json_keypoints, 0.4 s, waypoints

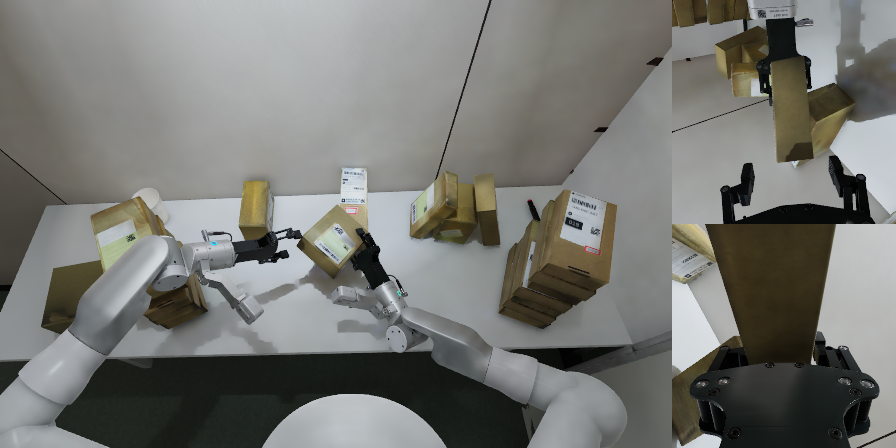R 545 -6 184, 89 46 6, 19 -49 85, 47. L 479 143 287, 39 -76 -51, -18 48 -86, 70. Camera 105 -3 1030, 50 5 -87, 2 -100 -4
{"right": {"points": [438.5, -60.7, 176.8, 538.5, 10.6, 155.9, 551.4, -22.2, 212.8]}, "left": {"points": [431.9, 233.8, 349.0, 470.9, 164.3, 248.6, 487.6, 120.7, 326.0]}}

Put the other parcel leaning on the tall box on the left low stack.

{"right": {"points": [439.3, -60.9, 178.4, 543.8, -1.0, 177.7, 547.7, -11.4, 195.9]}, "left": {"points": [459.1, 190.8, 317.2, 496.0, 120.1, 216.7, 512.9, 76.6, 294.6]}}
